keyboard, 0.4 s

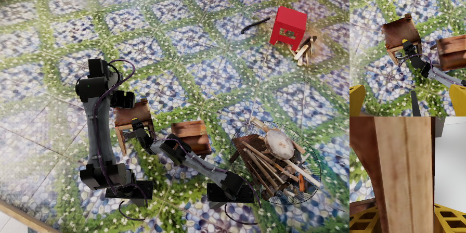R -227 1111 625, -46 18 87, -2 -98 19, 41. L -212 649 465, 3 88 47, 100 0 -6, 93. Camera 1398, 2 85 52, 100 -3 0

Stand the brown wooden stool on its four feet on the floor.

R> a2 f2 s15 i1 z18
